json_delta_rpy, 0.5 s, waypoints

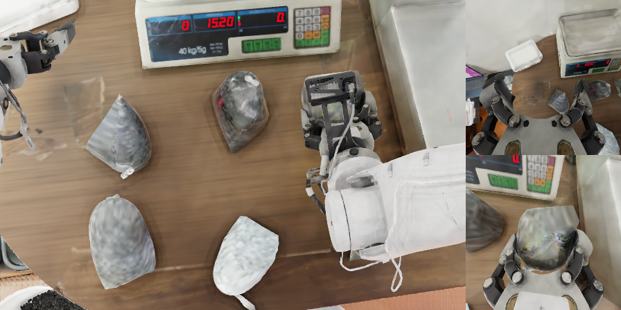R 466 -176 68, 79 -6 -60, 3 -99 15, 98. L 555 244 288, 81 -11 -58, -15 -99 -3, 120. Camera 231 19 875, 21 -3 -98, -12 -99 0

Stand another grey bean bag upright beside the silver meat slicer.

{"right": {"position": {"x": -0.8, "y": -1.3, "z": 47.4}, "rotation": {"roll": -2.3, "pitch": 17.4, "yaw": 21.3}, "grip": 0.49}}
